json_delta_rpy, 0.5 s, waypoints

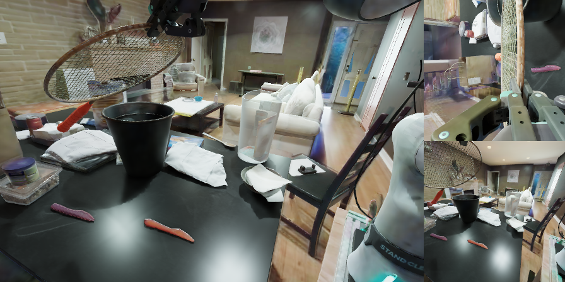R 466 254 547, 83 -10 -55, -56 -9 -83, 8. Camera 159 505 522, 52 -74 -41, -80 -59 6

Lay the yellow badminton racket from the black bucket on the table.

{"arm": {"position": {"x": -40.2, "y": 61.9, "z": -153.4}, "rotation": {"roll": 0.7, "pitch": -8.9, "yaw": 7.9}, "grip": 0.00}}
